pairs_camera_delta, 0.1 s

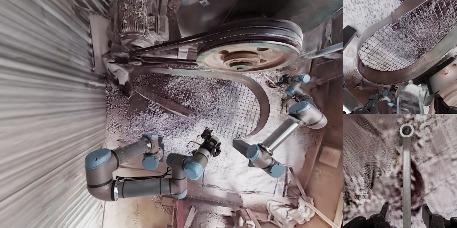R 1106 -346 1529, -6 -16 98, -56 83 10, 56. L 264 135 873, 56 -41 72, -52 -85 -7, 87. Camera 1734, -2 9 -100

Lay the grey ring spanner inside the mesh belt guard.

R: position x=-4 y=-5 z=+9 rotation rx=-0.3 ry=-0.4 rz=-0.3 grip=+1 | L: position x=+0 y=+0 z=+0 rotation rx=+0.0 ry=+0.0 rz=-0.1 grip=+1
